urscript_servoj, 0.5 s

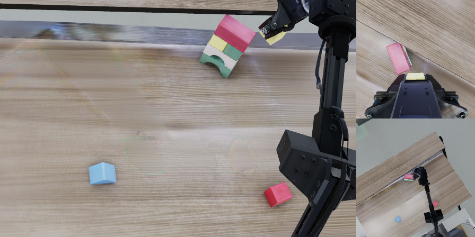R joints -20 36 -39 13 81 -50, 453 -124 155, 25 12 -96, 49 -87 2, 29. Camera 10 249 779, 40 -26 -88, -13 -96 23
servoj([-0.3487, 0.6325, -0.6815, 0.2312, 1.4211, -0.8788])
rq_move(112)

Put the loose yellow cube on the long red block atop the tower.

servoj([-0.2593, 0.6238, -0.7001, 0.1910, 1.4396, -0.6936])
rq_move(169)
